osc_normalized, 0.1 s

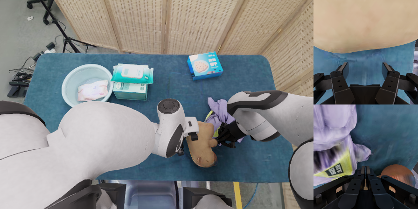R 301 -289 43, -28 43 -86, -96 -12 25, 1. L 273 -109 52, -22 -23 -95, -96 -12 25, 60. Camera 155 -3 853, 37 1 -93, 5 -100 0

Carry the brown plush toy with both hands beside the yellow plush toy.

[-0.003, 0.024, 0.001, 0.000, 0.000, 0.000, 1.00, 0.004, -0.025, 0.002, 0.000, 0.000, 0.000, -0.41]
